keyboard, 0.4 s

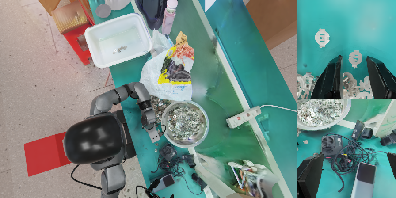R 75 662 -276, 62 59 52, 64 1 -77, 80. L 18 860 -38, 14 95 -30, -91 0 -42, 28. Camera 875, 0 98 18, 100 0 0

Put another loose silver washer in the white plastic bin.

L> a2 f5 x28
